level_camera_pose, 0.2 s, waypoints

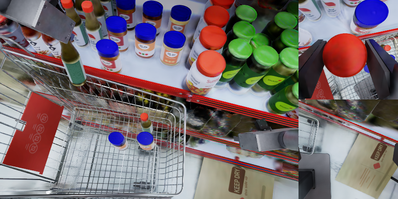R 362 620 168, -3 96 29, 99 0 13, 80. L -180 356 334, 23 88 41, 90 -2 -44, 31. Camera 562, 5 90 43, 100 -6 0
R590655292497596529599500513080 L455589334523588541590498456031

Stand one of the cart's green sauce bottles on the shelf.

L456589337523588541589498455020
